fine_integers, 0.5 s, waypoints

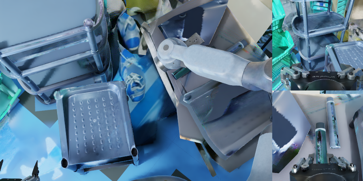R 550 -325 38, 18 -44 -88, -93 -37 0, 31. L 298 335 206, 79 -20 -58, -26 -97 -2, 103. Camera 114 14 1260, 29 -7 -95, -23 -97 0
54986,-32513,3756,23227,-15760,5884,3147,29837,33520,20638,26799,-3638,13948,10340

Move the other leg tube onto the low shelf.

54882,-32589,2353,23232,-15745,5850,2023,29837,33520,20638,26799,-3638,13948,10340
